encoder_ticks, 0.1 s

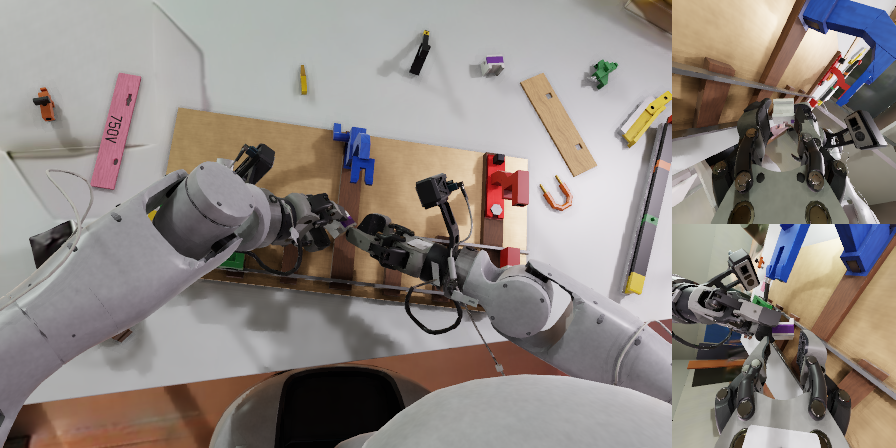R joints -72 -53 32 -104 -12 5 10, 330 51 91, 46 81 -37, 37 -55 -75, 38. L joints 50 -37 -25 -104 -47 30 -23, 345 90 92, 15 -68 -72, 45 -60 66, 30. Camera 155 195 868, 23 -14 -96, -3 -99 14
1224,1441,2410,869,1916,2104,2162,38,2613,1630,1768,869,1510,2388,1784,30

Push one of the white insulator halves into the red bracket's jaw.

1234,1422,2406,888,1916,2102,2167,39,2613,1630,1768,869,1510,2388,1785,0
